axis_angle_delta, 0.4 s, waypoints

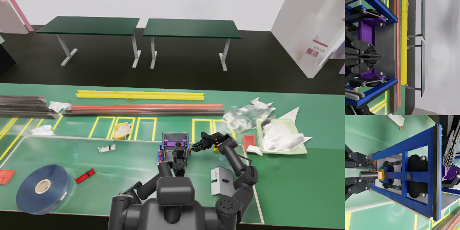R 538 -151 150, -4 71 -71, 100 6 0, 18. L 513 -24 255, 96 5 -28, 5 -100 -1, 8. Camera -105 0 1324, 64 2 -77, 4 -100 1

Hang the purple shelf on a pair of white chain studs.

right gripper: 0.9
left position: 1.0 0.1 0.2; rotation: -0.89 -0.40 0.21 0.3; gripper: 0.0
